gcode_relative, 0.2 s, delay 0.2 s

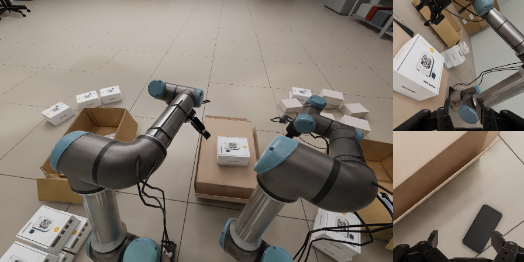R 556 -404 191, 1 12 -99, 74 -67 -7, 87. L 449 24 355, -58 -71 -40, -57 0 82, 46. Camera -87 50 948, 69 3 -72, 6 -100 1

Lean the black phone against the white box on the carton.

T1 G91 G1 X-1.2 Y-14.5 Z-29.3 A-1.4 B0.4 C-6.8 S87.6
T2 G91 G1 X-0.3 Y0.0 Z-0.2 A0.0 B0.0 C0.0 S45.4
